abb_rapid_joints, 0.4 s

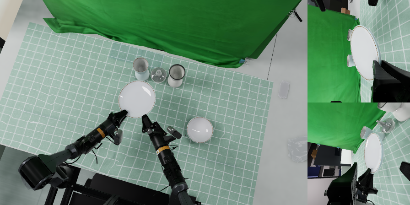R joints 37 82 -38 -3 -20 74, 330 -36 200, 74 59 -33, -6 -44 -90, 99. L joints -31 90 -25 1 -45 77, 338 91 133, 81 -49 -33, -39 -1 -92, 10. Camera 209 -82 1299, 18 5 -98, 27 -96 0
T_ROB_R: MoveAbsJ [37.3,82.0,-37.9,-3.4,-19.7,74.0], vmax, fine, tool0;
T_ROB_R: g_MoveTo 98.9;
T_ROB_L: MoveAbsJ [-30.6,90.2,-24.7,1.3,-44.5,77.3], vmax, fine, tool0;
T_ROB_L: g_MoveTo 10.2;

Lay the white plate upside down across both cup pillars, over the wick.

T_ROB_R: MoveAbsJ [37.4,84.0,-37.8,-3.2,-21.9,75.0], vmax, fine, tool0;
T_ROB_R: g_MoveTo 99.6;
T_ROB_L: MoveAbsJ [-31.4,89.5,-26.2,1.4,-46.3,76.0], vmax, fine, tool0;
T_ROB_L: g_MoveTo 0.0;
